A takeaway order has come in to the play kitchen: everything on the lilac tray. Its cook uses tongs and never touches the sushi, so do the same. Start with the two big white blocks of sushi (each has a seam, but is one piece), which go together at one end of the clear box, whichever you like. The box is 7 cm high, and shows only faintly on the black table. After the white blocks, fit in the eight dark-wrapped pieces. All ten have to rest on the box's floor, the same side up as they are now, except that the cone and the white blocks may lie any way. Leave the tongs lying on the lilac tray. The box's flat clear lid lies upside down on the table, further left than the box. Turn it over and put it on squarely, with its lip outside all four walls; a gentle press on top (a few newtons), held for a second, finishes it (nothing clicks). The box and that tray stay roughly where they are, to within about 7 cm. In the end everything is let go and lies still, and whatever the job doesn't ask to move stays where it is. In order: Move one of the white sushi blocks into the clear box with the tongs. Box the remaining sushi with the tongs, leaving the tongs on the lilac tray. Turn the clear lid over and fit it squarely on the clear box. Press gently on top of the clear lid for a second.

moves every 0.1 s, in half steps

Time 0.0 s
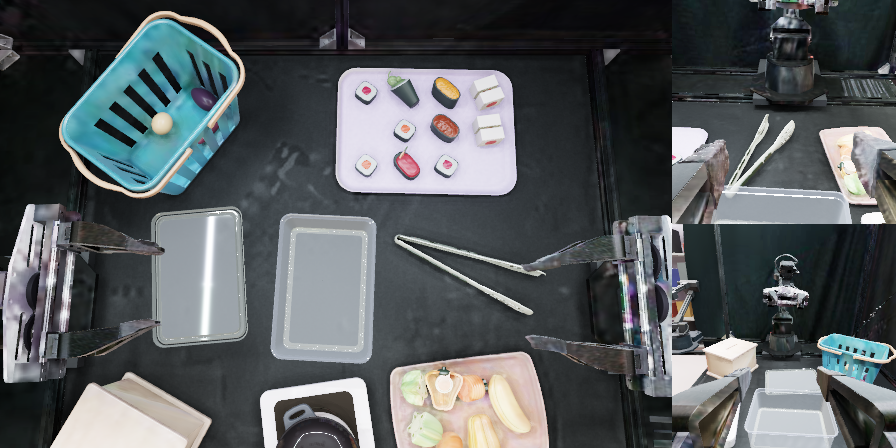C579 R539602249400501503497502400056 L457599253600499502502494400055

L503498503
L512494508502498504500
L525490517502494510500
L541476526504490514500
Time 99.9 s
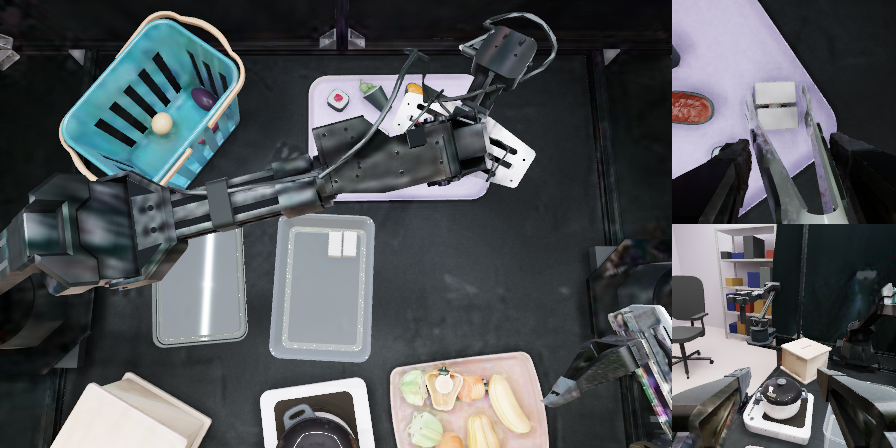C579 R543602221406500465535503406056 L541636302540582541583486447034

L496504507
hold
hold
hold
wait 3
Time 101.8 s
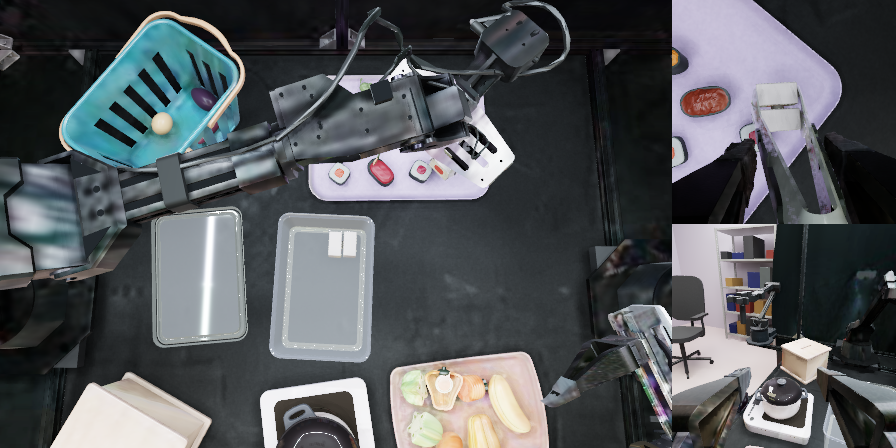C579 R543602221406500465535503406056 L536628300544585529565492425029

L420432464498556506490
L412444455496556507490
L407450448495556506490
L398462443496552505490
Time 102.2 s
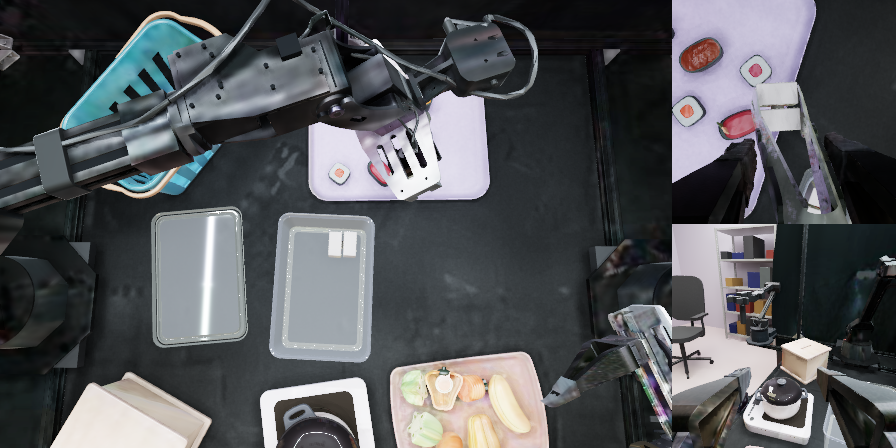C579 R543602221406500465535503406056 L521619293546588512534495406029

L391472439497548503490
L388486437499542502490
L387494435498538499490
L391498439498534499490
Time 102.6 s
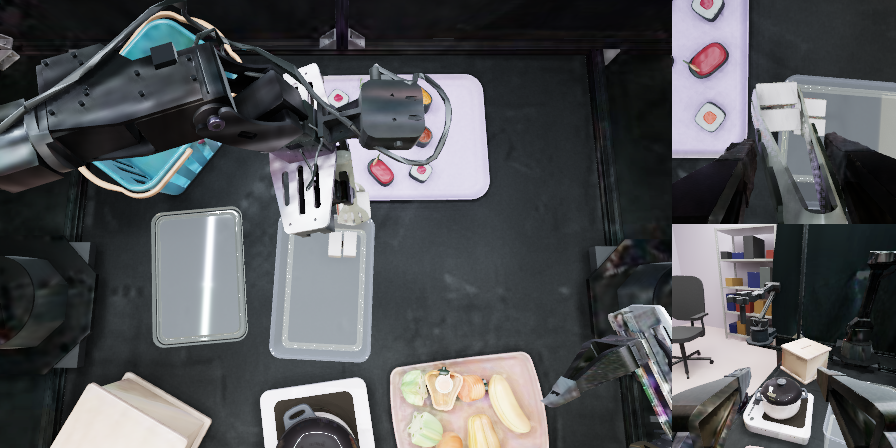C579 R543602221406500465535503406056 L498616281545589498503496400029

L398502443498532499490
L423504457498524499490
L444506467498516499490
L472506483497508500490
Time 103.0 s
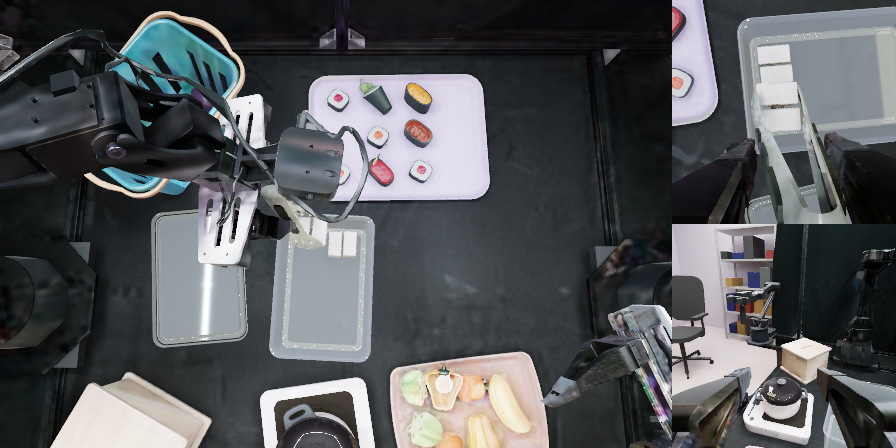C579 R543602221406500465535503406056 L486616274545589492489496401029

L490506494
L500508497
L501506498
L501506498
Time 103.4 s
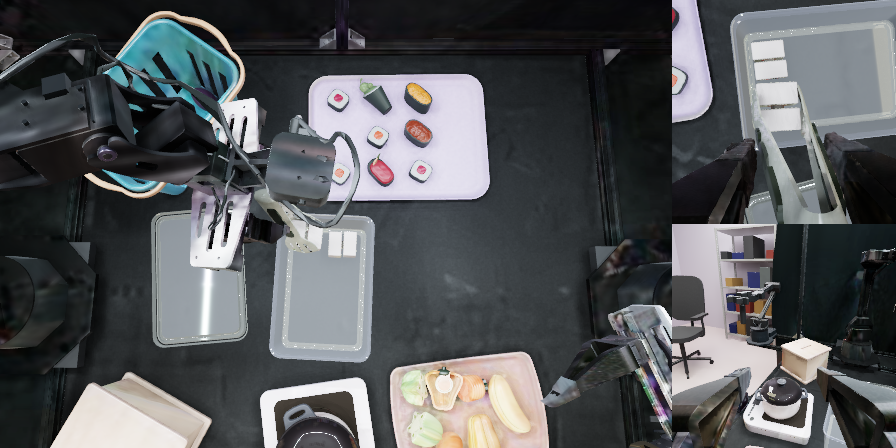C579 R543602221406500465535503406056 L484616273545589491488496401029

L503504500
L502504501
L502504501
L502504501
L502504501
L502504501
L503504500
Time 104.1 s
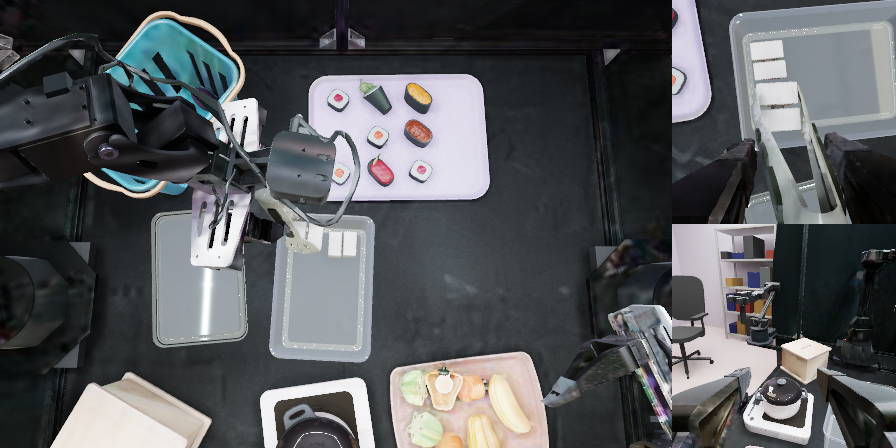C579 R543602221406500465535503406056 L484616273545589490488495401029

hold
hold
hold
hold
L501516498
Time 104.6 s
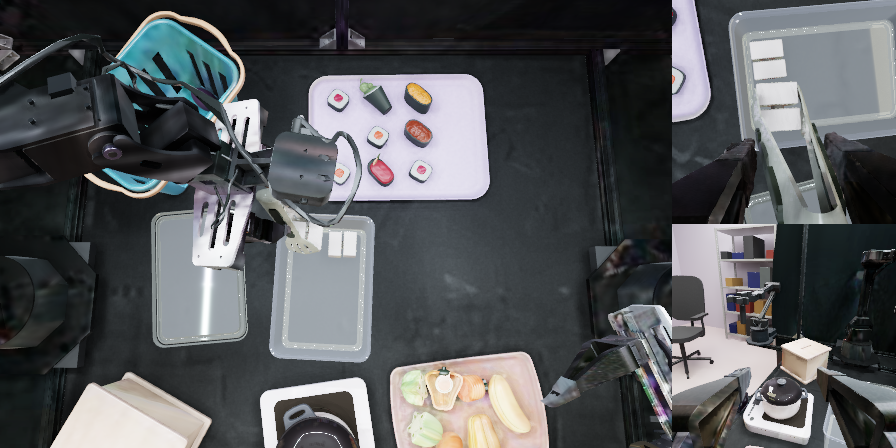C579 R543602221406500465535503406056 L485617273544589490488495401029

L503536497500500503490
L500564497
L498578499
L497576497
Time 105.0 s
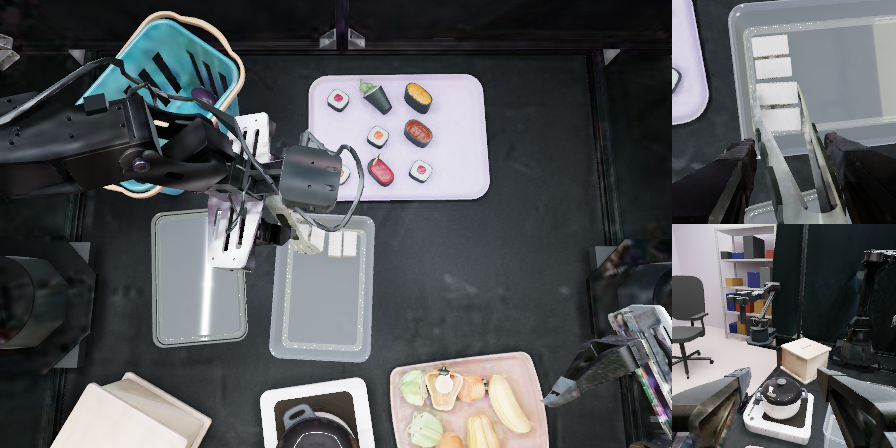C579 R543602221406500465535503406056 L485626273544590491488495401029

L497568497
L497552497
L497540497
L497524497
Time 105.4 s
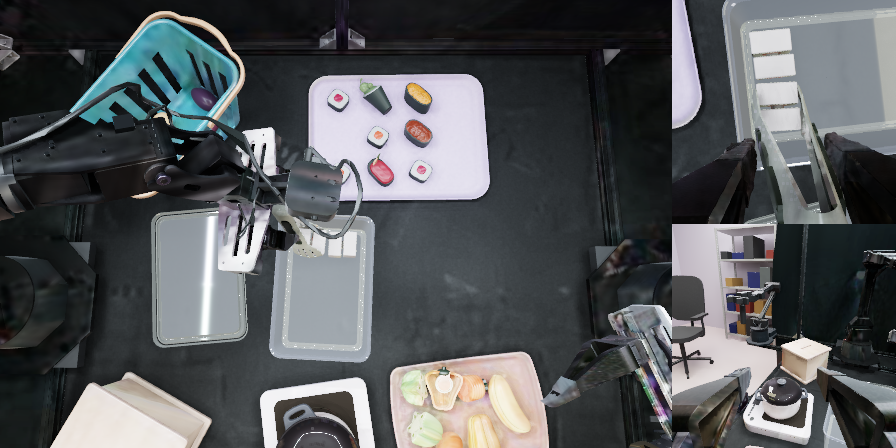C579 R543602221406500465535503406056 L485634273544590490488495401029

L497514497
L497508497
L495506496
L495504496
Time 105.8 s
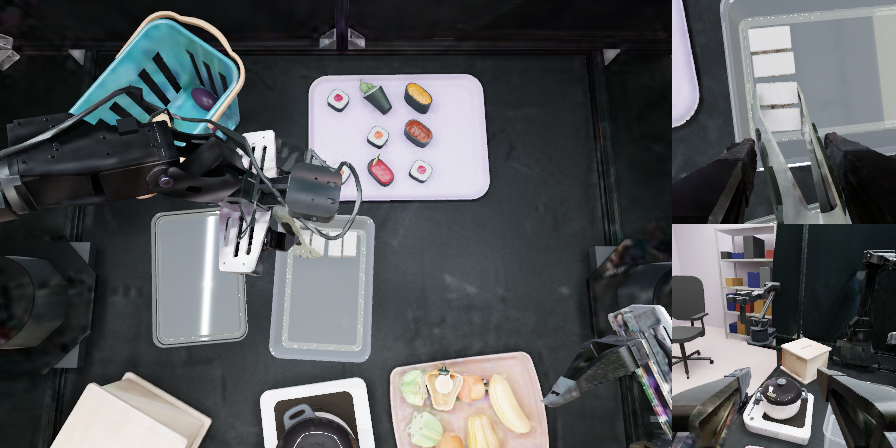C579 R543602221406500465535503406056 L485636273543590490488495401029

L497502497
hold
hold
L501498498500500500514
L500498497500500500506
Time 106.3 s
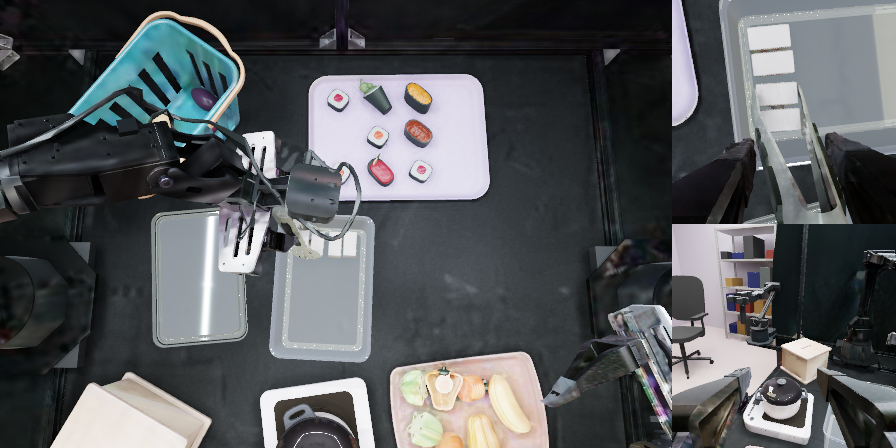C579 R543602221406500465535503406056 L485636273543590490488495401033

hold
L500498500500500500494
L500486500500500500495
L500472500
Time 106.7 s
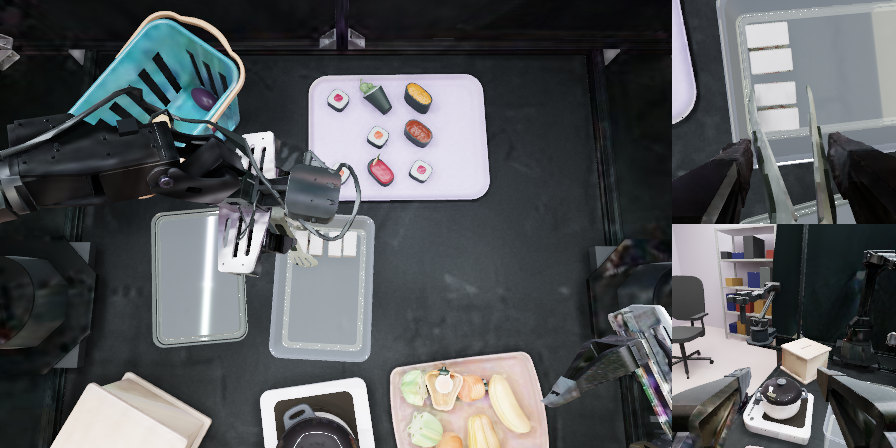C579 R543602221406500465535503406056 L484636273542590490488495401032

L503442500
L506416502
L511388509502502494500
L511370515504506495500
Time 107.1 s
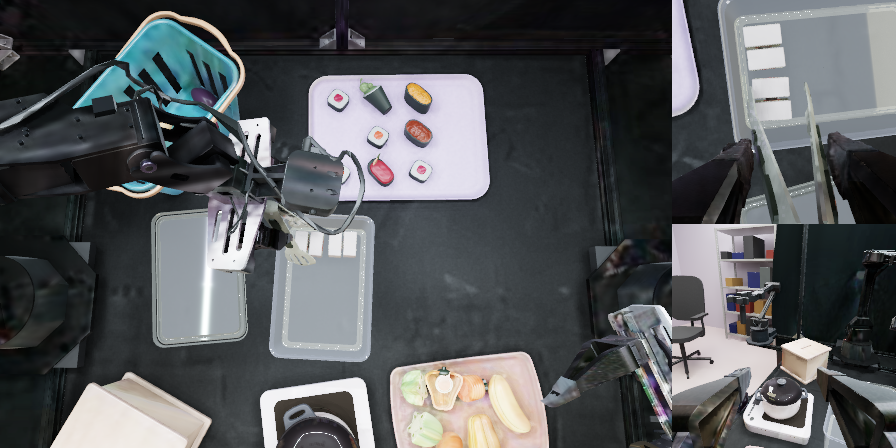C579 R543602221406500465535503406056 L484624273540591489487494401032

L522400557505526497500
L530440596504544498500
L538484624502552504500
L540502628500554506500
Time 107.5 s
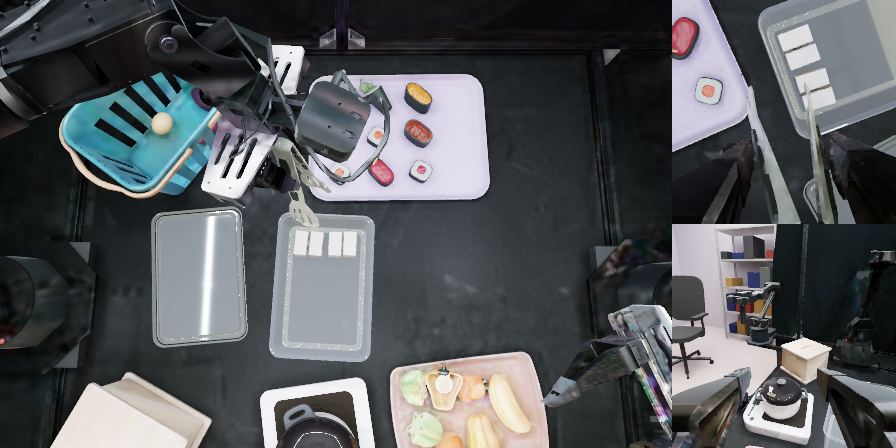C579 R543602221406500465535503406056 L489616287534592480460495409032

L537526612502550504500
L533542598502546501500
L524542569502532501500
L516534549500520500500
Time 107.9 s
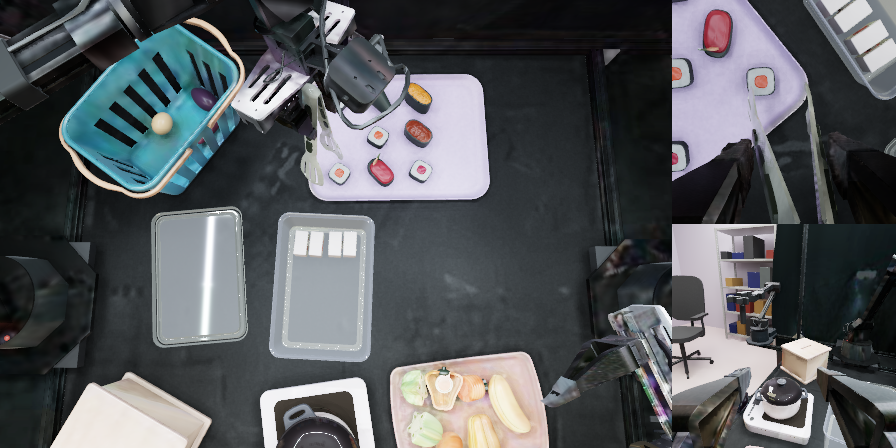C579 R543602221406500465535503406056 L494625302525593473438494422032

L510512525501508498500
L507498514
L503488508
L502488507
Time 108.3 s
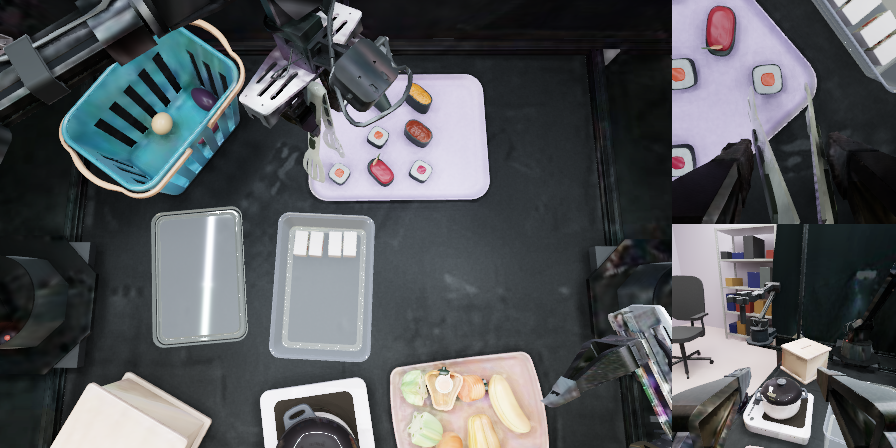C579 R543602221406500465535503406056 L495627304523593472436493423032

L502488507
L502488507
L502488507
L500492506
L499494504
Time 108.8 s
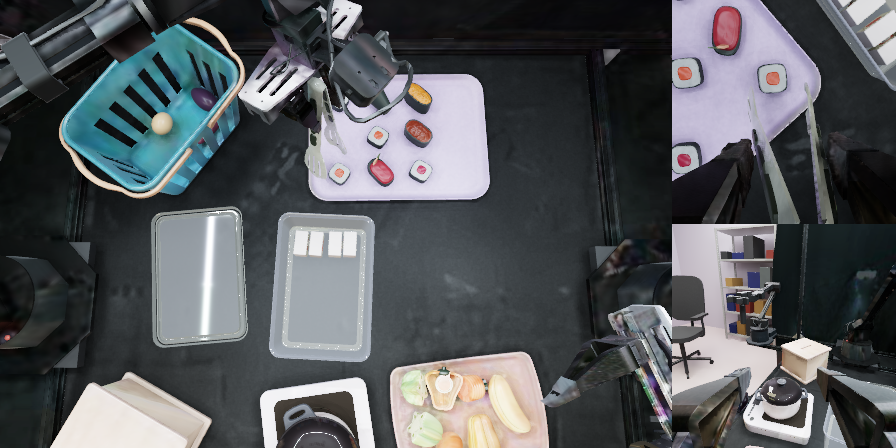C579 R543602221406500465535503406056 L495626304524593473436494423032

L499496502
hold
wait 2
L511508491500492497500
L522516484500484497500
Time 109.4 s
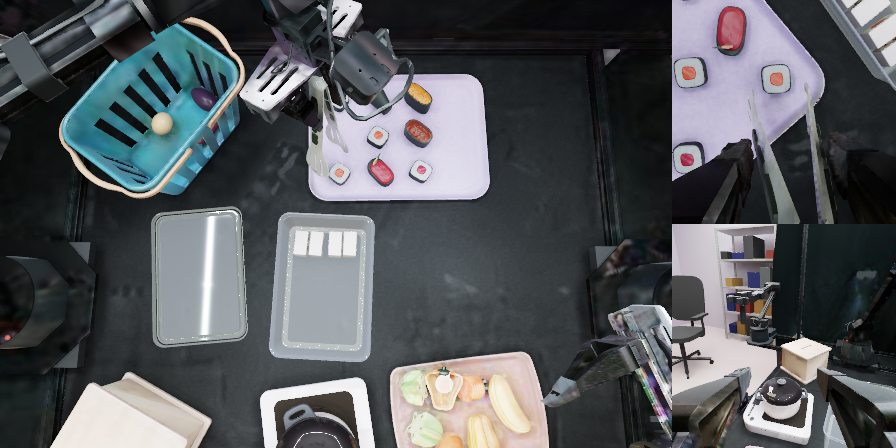C579 R543602221406500465535503406056 L496627305526593474438495421032

L524534479500484500500
L519546472499488502500
L510548477
L503542484
